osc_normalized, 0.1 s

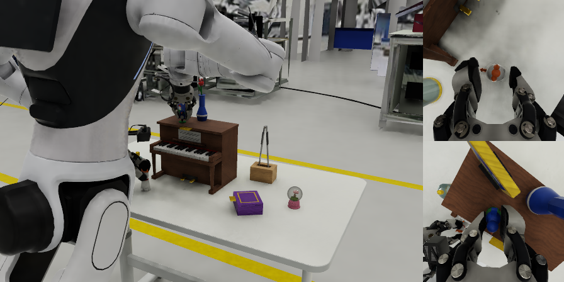R 424 50 222, 34 24 -91, 58 -81 0, 21. L 263 93 55, 41 -58 -70, -81 -58 0, 44. Camera -658 -730 565, 81 50 -31, 52 -85 0

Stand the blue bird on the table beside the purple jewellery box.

[-0.003, -0.003, 0.024, 0.000, 0.000, 0.000, 0.86, -0.010, 0.017, 0.017, 0.000, 0.000, 0.000, 0.27]
